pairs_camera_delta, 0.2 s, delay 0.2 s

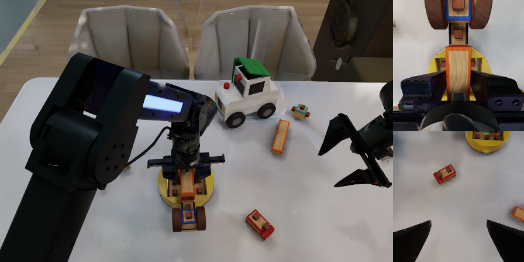R 285 78 623, -49 61 62, -14 -76 64, 77. L -23 122 709, -1 68 73, -100 4 -5, 31. Camera 702, 0 -64 -76

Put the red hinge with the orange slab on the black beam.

R: position x=+0 y=+0 z=+0 rotation rx=+0.0 ry=+0.1 rz=+0.1 grip=+1 | L: position x=-1 y=+3 z=+5 rotation rx=-0.2 ry=+0.1 rz=-0.4 grip=-31
